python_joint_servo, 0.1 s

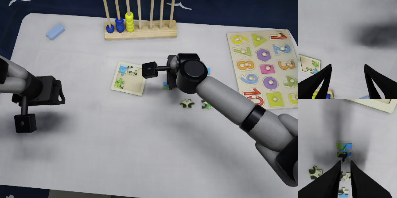R joints -34 20 -53 -91 -40 48 -78, 482 -41 25, 1 7 -100, 100 2 1, 17. L joints -36 70 -34 -97 -63 -75 -33, 381 311 124, -1 -17 -98, 0 98 -17, 60. Camera 163 34 777, 33 1 -94, 1 -100 -1
right.servo_j([-0.594, 0.343, -0.922, -1.590, -0.696, 0.837, -1.358])
right.gripper.move(0.017)
left.servo_j([-0.635, 1.224, -0.594, -1.694, -1.093, -1.316, -0.570])
left.gripper.move(0.060)

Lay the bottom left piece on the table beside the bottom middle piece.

right.servo_j([-0.657, 0.294, -0.994, -1.541, -0.747, 0.674, -1.379])
right.gripper.move(0.018)
